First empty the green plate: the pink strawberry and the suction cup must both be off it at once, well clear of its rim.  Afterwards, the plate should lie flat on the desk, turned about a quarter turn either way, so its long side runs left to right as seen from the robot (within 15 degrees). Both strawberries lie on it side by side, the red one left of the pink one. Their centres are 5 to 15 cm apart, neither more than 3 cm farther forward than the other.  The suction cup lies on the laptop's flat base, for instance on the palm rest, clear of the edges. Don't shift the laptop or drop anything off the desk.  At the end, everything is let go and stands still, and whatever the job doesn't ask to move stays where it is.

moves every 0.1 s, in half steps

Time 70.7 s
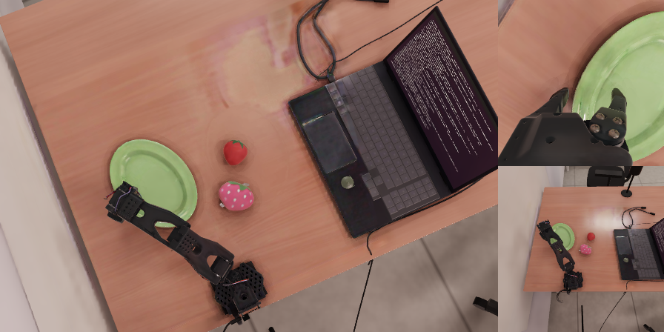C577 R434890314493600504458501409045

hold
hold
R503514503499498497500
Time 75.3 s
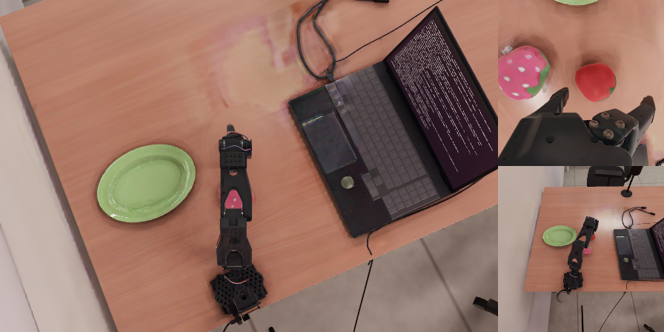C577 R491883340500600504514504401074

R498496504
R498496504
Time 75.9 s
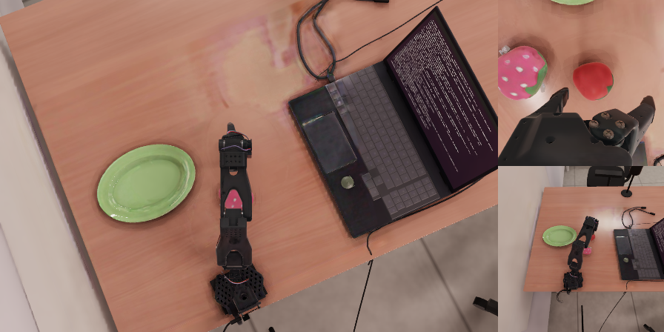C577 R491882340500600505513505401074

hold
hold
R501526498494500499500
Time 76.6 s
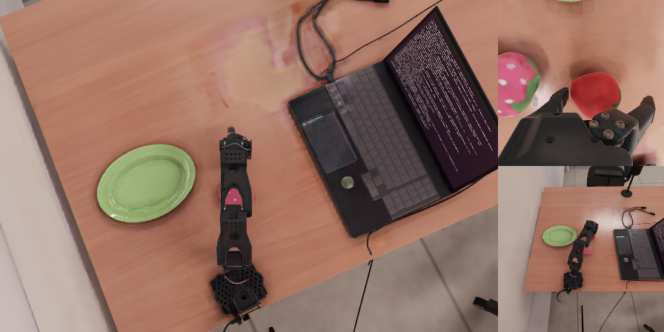C577 R491893341500600501513501401068

R501508498497498501460
R500502500500500500460
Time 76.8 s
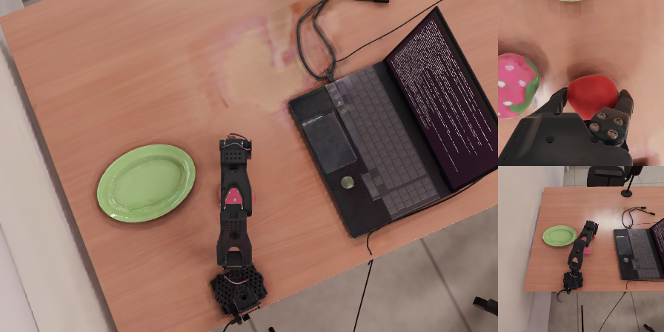C577 R491893341500600500513500401053

R500502500500500500460
R500500500500498500460
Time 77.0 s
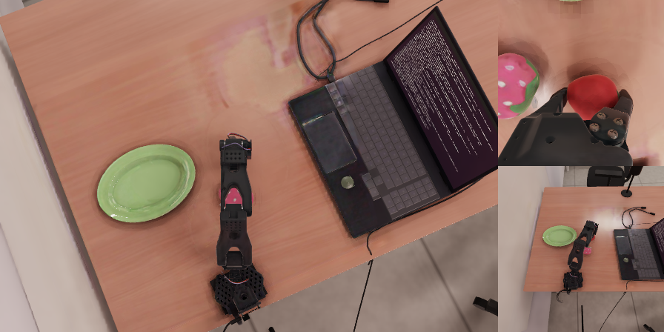C577 R491893341500600500513500401052

R500500500500498500460
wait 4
R500478500
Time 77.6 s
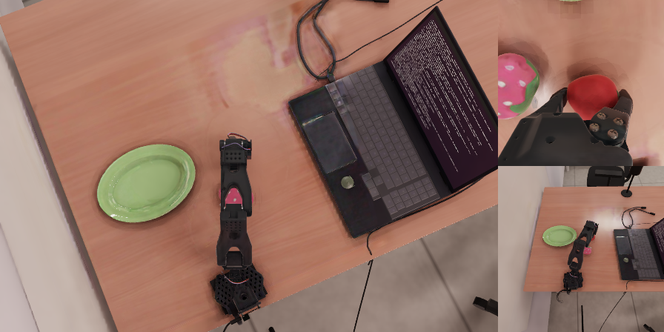C577 R491893340500600499513499401052

R499456502
R477428499515490500490
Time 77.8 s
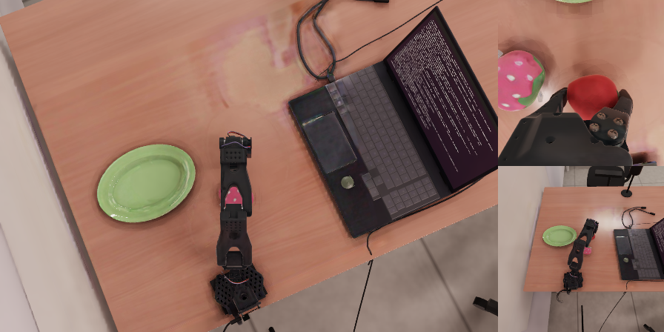C577 R491890340500600498513498401052

R456410492525480502490
R416444473513462501490
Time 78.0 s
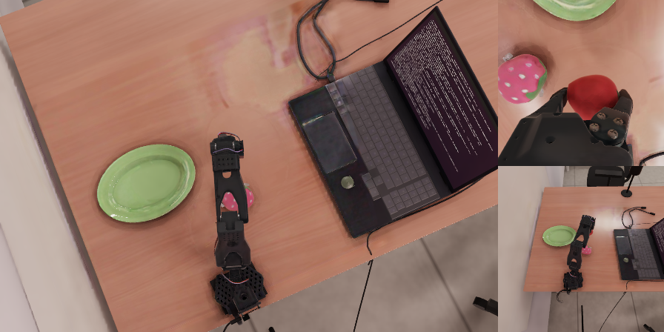C577 R484879339499600510524510403052

R388488461500450500490
R379500457500446500490
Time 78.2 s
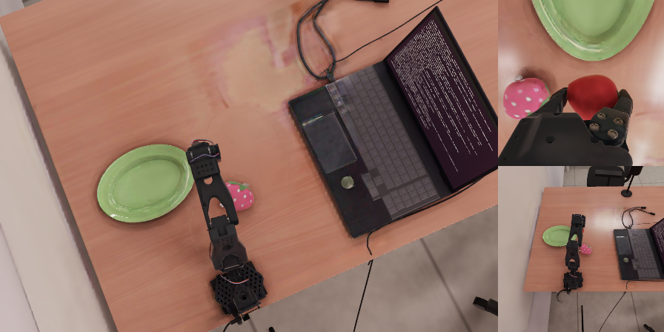C577 R472878335497600508543508410052

R383496459504448502490
R380496460507446505490
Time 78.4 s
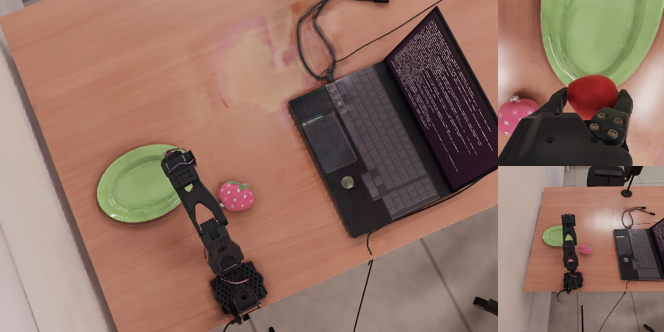C577 R459878330494599508560510421052

R379498464511446509490
R389516466509452508490
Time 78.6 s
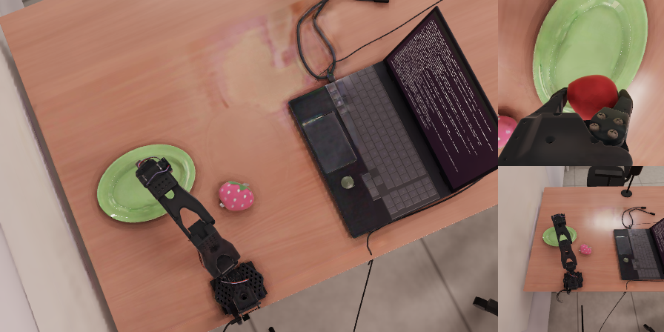C577 R446879326490599510574514434052

R399534468508456506490
R442552482500474500490
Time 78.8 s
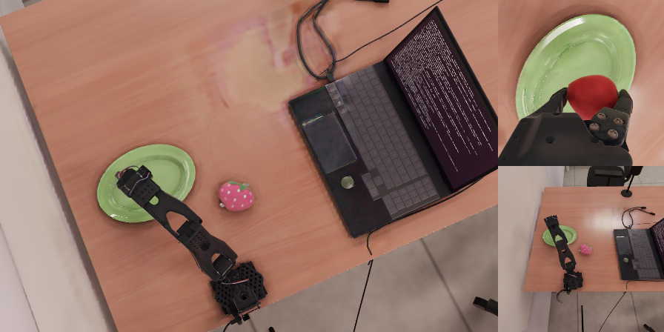C577 R437884323489599509582515445052

R484562496494492493490
R500546500492500492490
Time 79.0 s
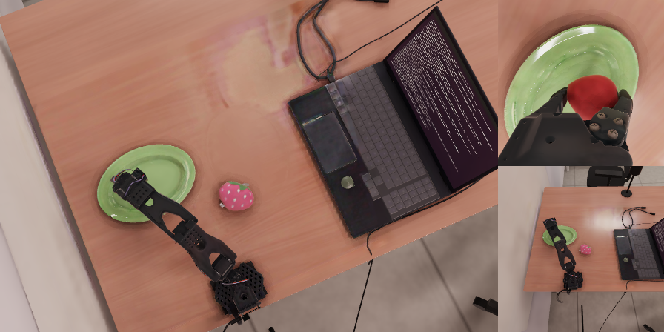C577 R436890322491599507583511446052

R501526498496500494490
R499508502500498500516
